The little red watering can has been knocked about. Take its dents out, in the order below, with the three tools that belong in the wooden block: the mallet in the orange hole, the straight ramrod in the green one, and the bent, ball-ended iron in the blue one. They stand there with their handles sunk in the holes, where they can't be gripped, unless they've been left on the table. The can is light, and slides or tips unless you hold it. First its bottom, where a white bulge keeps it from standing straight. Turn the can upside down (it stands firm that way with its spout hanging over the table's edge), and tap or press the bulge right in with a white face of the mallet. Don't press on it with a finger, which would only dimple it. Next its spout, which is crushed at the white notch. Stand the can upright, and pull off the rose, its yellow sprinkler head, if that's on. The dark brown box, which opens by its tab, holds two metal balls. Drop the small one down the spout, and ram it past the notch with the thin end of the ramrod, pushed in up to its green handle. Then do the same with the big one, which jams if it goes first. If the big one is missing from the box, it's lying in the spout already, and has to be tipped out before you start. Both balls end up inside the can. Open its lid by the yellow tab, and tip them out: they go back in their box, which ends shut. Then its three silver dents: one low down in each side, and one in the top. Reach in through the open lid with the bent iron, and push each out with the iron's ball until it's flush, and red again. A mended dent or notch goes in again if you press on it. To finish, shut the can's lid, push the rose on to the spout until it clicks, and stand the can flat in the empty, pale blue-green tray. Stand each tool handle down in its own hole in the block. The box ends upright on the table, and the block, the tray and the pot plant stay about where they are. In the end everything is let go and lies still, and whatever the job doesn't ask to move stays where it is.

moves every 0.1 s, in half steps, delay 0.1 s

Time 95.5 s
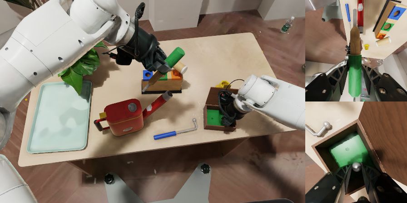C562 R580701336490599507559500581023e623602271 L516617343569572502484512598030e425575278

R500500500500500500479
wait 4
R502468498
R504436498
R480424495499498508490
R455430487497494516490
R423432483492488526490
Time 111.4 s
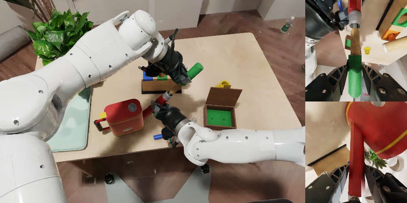C562 R505672345448532579427436478033e608618280 L536640349566575500484513598030e443584289

L551436515
L533460510
L512484503
hold
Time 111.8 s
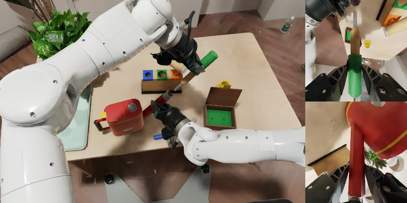C562 R505672345448532579427436478033e608618280 L544630352567575501485513598030e450580291

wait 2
R500500500500500500526 L498486500489486491490
R500500500500500500526 L496472500481474483490
R500500498500500500522 L488472499479472481490
R496498498 L486474495477474480490
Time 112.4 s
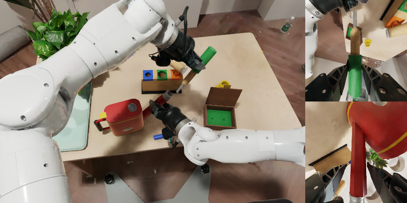C562 R505673345448533579426436478056e608618280 L543626352572570503474523594030e446583290

R521482461 L480480495477476478490
R543464423502498502500 L474484494477476478490e451516479
R546446411507496518500 L466490496475476478490e450510475
R538434416514494533500 L458496495475478480490
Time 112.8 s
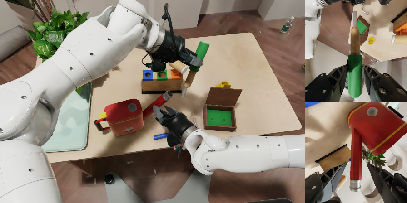C562 R510667336446529579429434476057e614616275 L538622351581558506463544582030e436588286

R533438424515490539500e558506418 L452504495473478480490
R531440432515488541500e547510419 L450508493473478478490
R533446452515488543500 L443512490473480478490e448512462
R526452466515486543500 L439516490471482478490e451506461
